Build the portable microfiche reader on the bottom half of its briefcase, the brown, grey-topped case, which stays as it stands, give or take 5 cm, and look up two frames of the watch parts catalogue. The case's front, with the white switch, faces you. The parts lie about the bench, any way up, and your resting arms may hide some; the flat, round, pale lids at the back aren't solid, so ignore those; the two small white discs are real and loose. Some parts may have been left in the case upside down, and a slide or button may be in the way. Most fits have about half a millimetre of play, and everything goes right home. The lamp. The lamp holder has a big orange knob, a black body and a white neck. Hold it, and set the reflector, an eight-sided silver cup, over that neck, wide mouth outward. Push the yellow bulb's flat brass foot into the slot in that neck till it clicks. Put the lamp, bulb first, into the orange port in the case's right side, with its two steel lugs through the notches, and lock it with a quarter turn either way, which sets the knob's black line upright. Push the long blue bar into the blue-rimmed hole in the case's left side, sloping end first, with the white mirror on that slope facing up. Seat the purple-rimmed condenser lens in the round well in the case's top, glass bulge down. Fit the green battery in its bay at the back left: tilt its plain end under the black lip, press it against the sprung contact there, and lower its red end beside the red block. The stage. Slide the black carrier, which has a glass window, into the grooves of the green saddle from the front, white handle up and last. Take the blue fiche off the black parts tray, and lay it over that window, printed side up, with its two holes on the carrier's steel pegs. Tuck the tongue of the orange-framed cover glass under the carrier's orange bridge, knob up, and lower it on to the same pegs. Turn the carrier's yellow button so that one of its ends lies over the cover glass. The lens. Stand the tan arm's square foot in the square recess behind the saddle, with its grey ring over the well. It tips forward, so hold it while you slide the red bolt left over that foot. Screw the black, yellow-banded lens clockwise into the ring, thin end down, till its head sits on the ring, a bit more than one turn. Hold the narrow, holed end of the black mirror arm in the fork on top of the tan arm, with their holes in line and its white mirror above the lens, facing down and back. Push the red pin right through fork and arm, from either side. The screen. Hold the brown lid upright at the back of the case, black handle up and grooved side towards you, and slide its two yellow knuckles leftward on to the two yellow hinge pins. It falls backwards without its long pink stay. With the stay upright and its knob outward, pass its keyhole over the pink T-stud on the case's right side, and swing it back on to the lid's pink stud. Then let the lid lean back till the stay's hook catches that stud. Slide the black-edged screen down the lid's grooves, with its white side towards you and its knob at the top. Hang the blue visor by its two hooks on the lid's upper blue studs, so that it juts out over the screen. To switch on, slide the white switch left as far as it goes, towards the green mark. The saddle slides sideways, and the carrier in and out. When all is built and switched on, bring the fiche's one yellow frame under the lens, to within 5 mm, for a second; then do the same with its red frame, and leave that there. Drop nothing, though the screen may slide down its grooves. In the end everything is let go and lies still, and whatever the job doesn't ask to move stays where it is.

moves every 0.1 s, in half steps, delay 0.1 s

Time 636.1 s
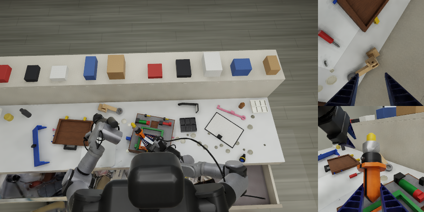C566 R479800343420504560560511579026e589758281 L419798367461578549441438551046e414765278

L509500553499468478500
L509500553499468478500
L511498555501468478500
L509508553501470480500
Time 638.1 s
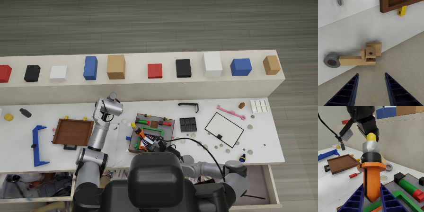C566 R479800343420504560560511579026e589758281 L421808388467589533410460518046e428753299

hold
R528508496505498488490
R557516489511496477490
R555514491511498479490
R553512491509496478490
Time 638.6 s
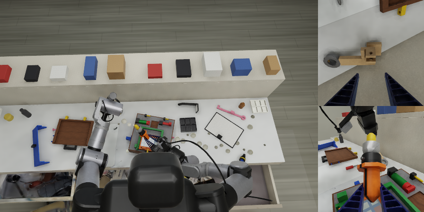C566 R486803341420510559559500581026e594754279 L421808389467588533410460518046e428753299

R561514489511496475490
R554512493511498479490
R551512489509498480490
R563516489511496475490
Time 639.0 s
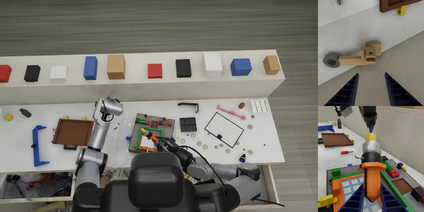C566 R496806339420518558556486582026e601749276 L421808389467588533410460518046e428753299

R557516491509498478490
R553512491511498479490
R561514487513496477490
R557514491509498478490
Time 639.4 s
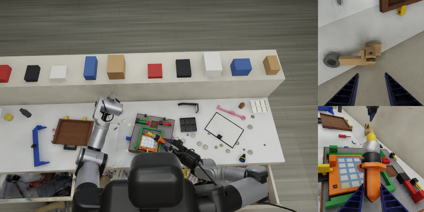C566 R510809337423527558550468581026e607742273 L421808389467588533410460518046e428753299

R555514489511498479490
R559514487513496477490
R557516491509498478490
R555514489509498478490
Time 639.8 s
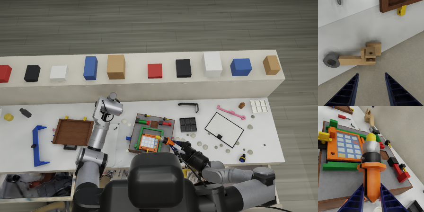C566 R522812335427535559541453578026e612736269 L421808389467588533410460518046e428753299

R561516489513496475490
R555514491511498479490
R557514491509498478490
R565516490511498475490
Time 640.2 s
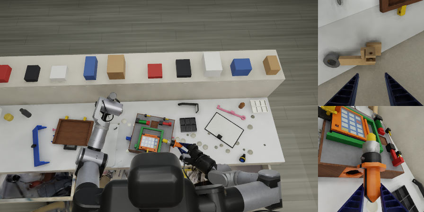C566 R534815332432542560530441575026e614731266 L421808389467588533410460518046e428753299

R556514493511498479490
R544522492509498482490
R540528494509498482490
R537528492507498484490
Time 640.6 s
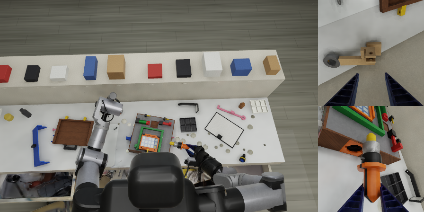C566 R545819331438547563519432570026e616728264 L421808389467588533410460518046e428753299

R526520495505498488490
R512520499502500492490
R500520500
R496518502
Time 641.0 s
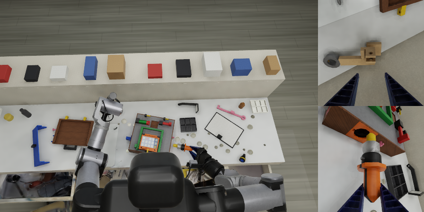C566 R549824330441550564513428569026e616730263 L421808389467588533410460518046e428753299

R498516504
R498514502
R498512502
R498512502
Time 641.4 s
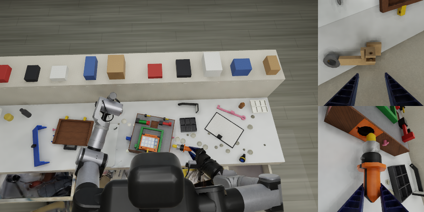C566 R548827330442550564514429569026e614733263 L421808389467588533410460518046e428753299

R498510504
R498504502
hold
hold
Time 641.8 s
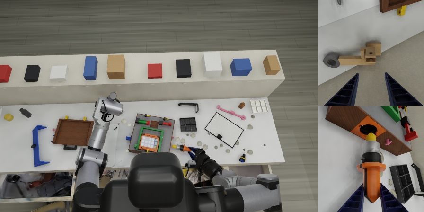C566 R548829330442550564513428569026e614734263 L421808389467588533410460518046e428753299

hold
R494500502
R490500503
R490500503
R490500501
R486500501
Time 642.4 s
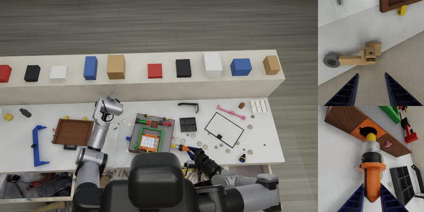C566 R546829330442550564513428568026e613735263 L421808389467588533410460518046e428753299

R488500501
R490498501500500498490
R488500501
R488498501
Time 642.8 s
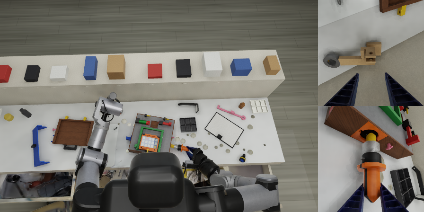C566 R544829331442551564512428568026e613736263 L421808389467588533410460518046e428753299

R490500501
R488504503
R488502501
R492504502
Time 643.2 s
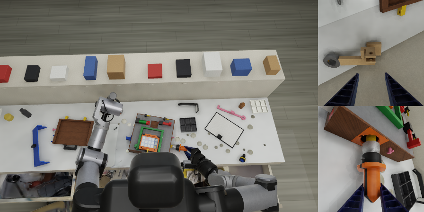C566 R542829331442551564512428568026e612737263 L421808389467588533410460518046e428753299

R492506504
R492506504
R494502504
R494500504
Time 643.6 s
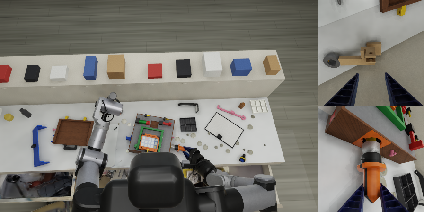C566 R540830331442551564513428569026e612739263 L421808389467588533410460518046e428753299

R492498504
R492498504
R490498503
R490498503
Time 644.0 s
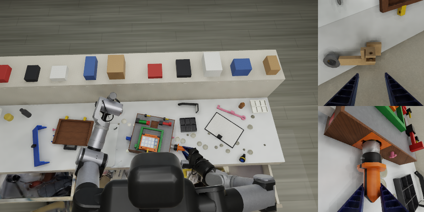C566 R539830331442551564512428568026e611740263 L421808389467588533410460518046e428753299

R488498503
R486498503
R490498503
R490498503
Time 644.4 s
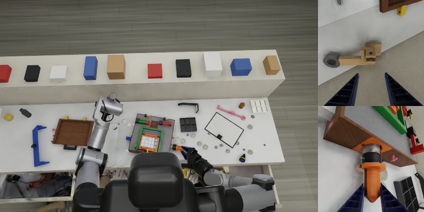C566 R537830331442551564512428568026e611741263 L421808389467588533410460518046e428753299

R488500505
R488500503
R492498504
R492498502
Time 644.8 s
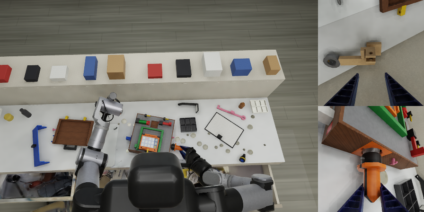C566 R535830332442551564513428568026e610742264 L421808389467588533410460518046e428753299

R494498502
hold
hold
hold
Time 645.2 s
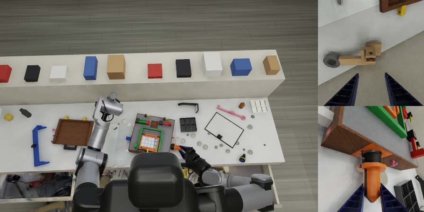C566 R534830332442551564513428568026e610742264 L421808389467588533410460518046e428753299

R498500502492500502507
R498502500486500503500
R496498502498498500500
R496498502512498499500
R496500500516500497500
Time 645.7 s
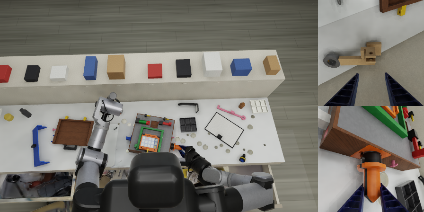C566 R534830333441552562513430570026e610741265 L421808389467588533410460518046e428753299

R500502500514502497500
R498500500502500500500
R498502500488500501500
R494500502484500503500
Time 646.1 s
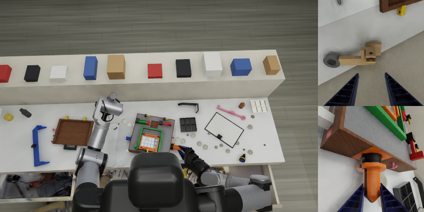C566 R533830332442550565513427567026e609743264 L421808389467588533410460518046e428753299

R492498500486500503500
R494498500500498500500
R494498502512498499500
R496500502514500497500
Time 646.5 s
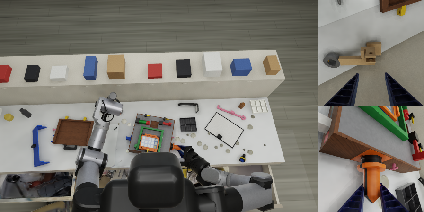C566 R532830333441553562513431571026e610742265 L421808389467588533410460518046e428753299

R496500500514500497500
R496502500502500500500
R496502500490502503500
R494500500484500503500
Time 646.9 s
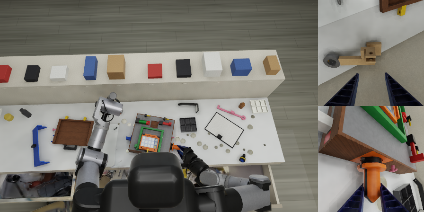C566 R531830333442549565513427567026e608744264 L421808389467588533410460518046e428753299

R494498500484498503500
R494498500498498500500
R494498500512500497500
R494502500508500498500
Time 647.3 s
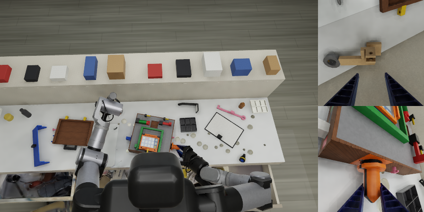C566 R530830333441552562513430570026e609742266 L421808389467588533410460518046e428753299

R494502500
R494500502
R494500502
R494500502e496508494
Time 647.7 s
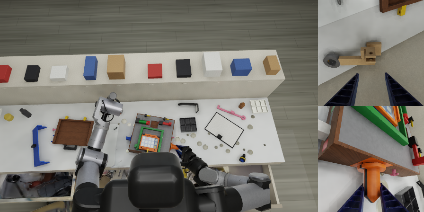C566 R529830333442551563512429569026e608744265 L421808389467588533410460518046e428753299

R492500502e496508494
R496500500
R500500500
hold
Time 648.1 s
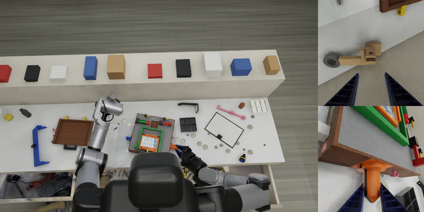C566 R529830333442551563512429569026e608745265 L421808389467588533410460518046e428753299

hold
hold
R500500500494500500490
R500500500488500501490
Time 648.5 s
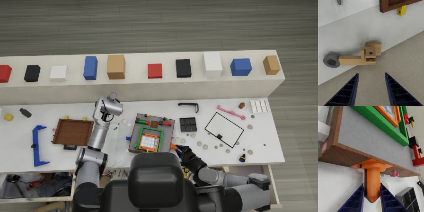C566 R529830333442552563513429570026e608744265 L421808389467588533410460518046e428753299

R498500500486500503490
R500500500486500503490
R500500500486500503490
R500500500486498501490
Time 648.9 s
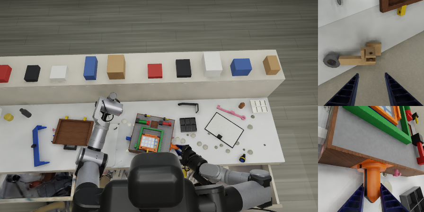C566 R529830333441557557515437577026e609741269 L421808389467588533410460518046e428753299

R500500500486498501490
R500500500486500503490
R500500498486500503490
R500500498484500501490
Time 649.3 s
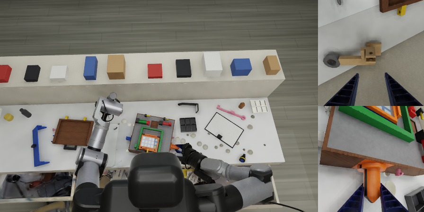C566 R529831333439561551515446583026e609737274 L421808389467588533410460518046e428753299

R498500500484500501490
R498500500486498503490
R500500500486498503490
R500500498486500503490
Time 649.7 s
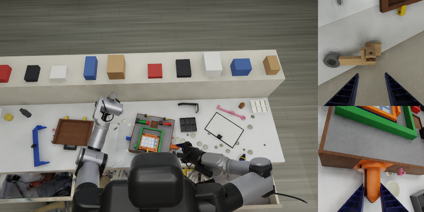C566 R529831333438565544516456589026e609732279 L421808389467588533410460518046e428753299

R500500498486500501490
R500500498486500501490
R500500500486498503490
R500500500484500503490
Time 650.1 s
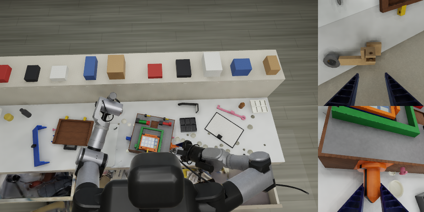C566 R529831333437569537517466593026e608728285 L421808389467588533410460518046e428753299

R500500500484500501490
R500500498486498501490
R500502500486500503490
R500502498486500503490
